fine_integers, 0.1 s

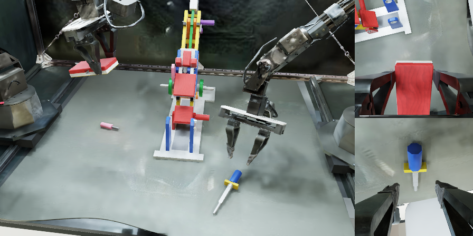R -125 -154 64, -42 18 -89, -41 -91 0, 37. L -65 166 255, -6 -26 -96, -97 22 0, 51. Camera -745 -87 587, 82 11 -56, 13 -99 0
-12536,-15435,6433,-28995,6165,7082,3667,-6534,16550,25524,18209,-22855,2419,5142

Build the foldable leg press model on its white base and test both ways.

-12583,-15447,6056,-29028,6092,7063,3640,-6515,16438,25521,18212,-22861,2426,1104
